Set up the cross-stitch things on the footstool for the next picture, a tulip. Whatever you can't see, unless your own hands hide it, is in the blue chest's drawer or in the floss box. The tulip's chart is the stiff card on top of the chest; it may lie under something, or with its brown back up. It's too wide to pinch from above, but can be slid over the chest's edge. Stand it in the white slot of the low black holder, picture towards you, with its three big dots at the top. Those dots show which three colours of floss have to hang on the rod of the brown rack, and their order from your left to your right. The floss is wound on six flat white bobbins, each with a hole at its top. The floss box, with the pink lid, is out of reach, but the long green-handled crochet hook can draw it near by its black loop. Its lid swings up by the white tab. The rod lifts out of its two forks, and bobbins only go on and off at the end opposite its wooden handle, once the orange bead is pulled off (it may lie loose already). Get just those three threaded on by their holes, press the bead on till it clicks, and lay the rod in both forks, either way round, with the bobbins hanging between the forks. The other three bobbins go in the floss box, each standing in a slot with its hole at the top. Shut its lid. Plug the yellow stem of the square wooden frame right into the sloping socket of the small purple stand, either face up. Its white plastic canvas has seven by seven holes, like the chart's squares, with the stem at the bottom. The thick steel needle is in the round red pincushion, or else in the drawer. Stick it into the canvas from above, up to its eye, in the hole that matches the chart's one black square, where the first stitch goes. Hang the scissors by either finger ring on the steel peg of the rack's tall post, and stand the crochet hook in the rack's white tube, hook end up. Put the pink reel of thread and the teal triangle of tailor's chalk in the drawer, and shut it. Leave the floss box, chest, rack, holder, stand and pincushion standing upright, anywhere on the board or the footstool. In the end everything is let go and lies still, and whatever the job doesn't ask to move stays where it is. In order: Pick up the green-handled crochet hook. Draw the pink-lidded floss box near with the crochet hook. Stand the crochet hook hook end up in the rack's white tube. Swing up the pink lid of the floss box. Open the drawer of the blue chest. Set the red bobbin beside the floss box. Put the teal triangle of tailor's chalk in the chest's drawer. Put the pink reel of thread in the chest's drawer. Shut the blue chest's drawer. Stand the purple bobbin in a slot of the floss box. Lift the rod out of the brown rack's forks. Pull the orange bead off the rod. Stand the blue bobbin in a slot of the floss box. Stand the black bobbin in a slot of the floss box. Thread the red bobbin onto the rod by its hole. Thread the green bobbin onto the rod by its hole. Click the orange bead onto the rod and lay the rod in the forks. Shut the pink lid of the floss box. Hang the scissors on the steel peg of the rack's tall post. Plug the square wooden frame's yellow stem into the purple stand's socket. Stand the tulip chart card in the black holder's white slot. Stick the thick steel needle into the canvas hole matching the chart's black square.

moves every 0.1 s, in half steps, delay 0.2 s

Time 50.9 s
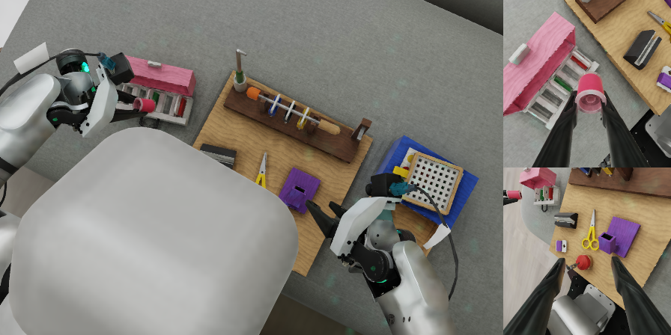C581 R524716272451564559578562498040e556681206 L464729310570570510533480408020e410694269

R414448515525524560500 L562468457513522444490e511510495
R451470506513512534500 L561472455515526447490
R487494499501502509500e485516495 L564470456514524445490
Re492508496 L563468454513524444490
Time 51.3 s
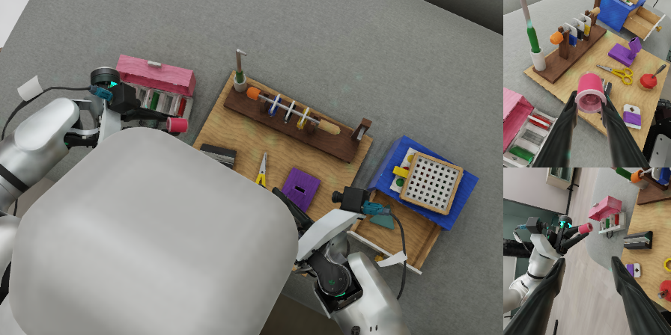C581 R507706276443530577546589500040e550690204 L478721300594534501508483402020e412697266

L561468455516526444490
L562466457514524445490
L564464456514524445490
L563464454516524444490
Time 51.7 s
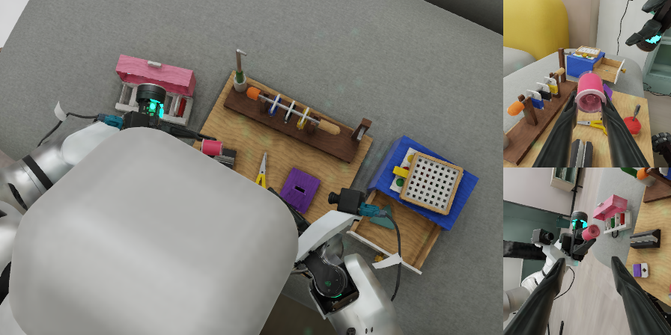C581 R506705276443528577544590500040e549691204 L492713289598488482482498402020e423701269

L561462455516524444490e582500534
L536478474508516468490e549494528
L511496495503506493490
L503500501
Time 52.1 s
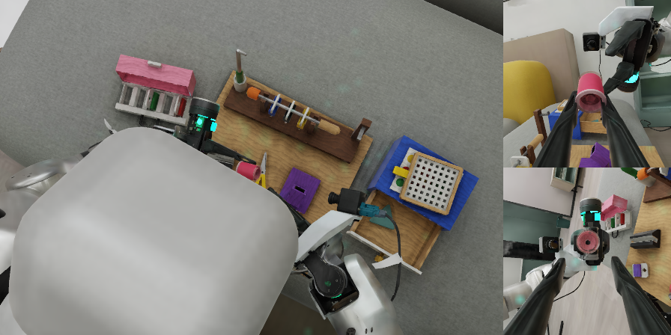C581 R506705276443528577545590500040e549691204 L503707281585459467470515406020e435703273

hold
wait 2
R490502514501496494500
R481504526502492489500
R481506526501496494500
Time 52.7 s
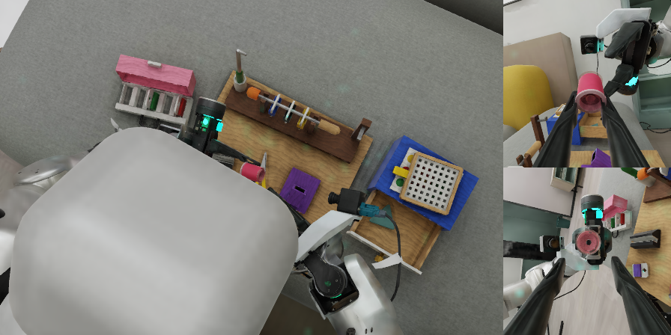C581 R506706277442529576546589501040e548692205 L504707281584457466469516406020e437703274

R485506522
R492504513
R496502505
R499502503499500498460
